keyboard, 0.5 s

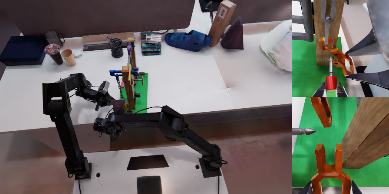R -120 820 409, 16 61 78, 98 -20 -4, 39. L -178 785 451, 92 38 -14, -7 -21 -98, 11. Camera 863, -2 85 52, 100 2 0

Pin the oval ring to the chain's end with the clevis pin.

R> x39 L> d1 x11
